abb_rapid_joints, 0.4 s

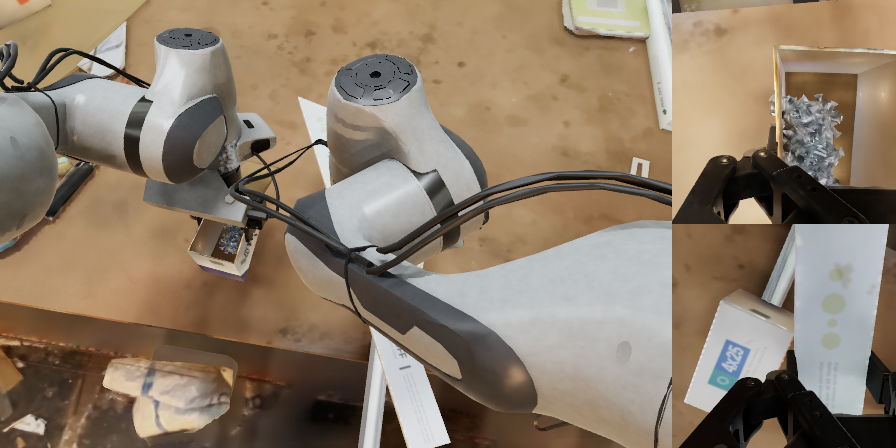R joints 20 -6 14 -136 0 128 13, 394 -36 210, -2 -2 -100, -34 94 -1, 51. L joints -14 5 -1 -132 -3 123 -5, 432 190 139, -25 4 -97, 17 99 -1, 77. Camera 119 -18 851, 43 3 -90, 8 -100 0
T_ROB_R: MoveAbsJ [20.3,-5.8,14.2,-135.6,0.5,128.5,13.0], vmax, fine, tool0;
T_ROB_R: g_MoveTo 50.7;
T_ROB_L: MoveAbsJ [-14.2,5.3,-0.8,-132.2,-2.7,123.0,-4.9], vmax, fine, tool0;
T_ROB_L: g_MoveTo 76.6;

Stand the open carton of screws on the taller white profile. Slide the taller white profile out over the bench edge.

T_ROB_R: MoveAbsJ [25.0,-7.0,22.8,-145.0,2.6,138.1,38.7], vmax, fine, tool0;
T_ROB_R: g_MoveTo 10.2;
T_ROB_L: MoveAbsJ [-13.9,4.1,-0.3,-129.6,-3.6,120.2,-9.8], vmax, fine, tool0;
T_ROB_L: g_MoveTo 36.8;
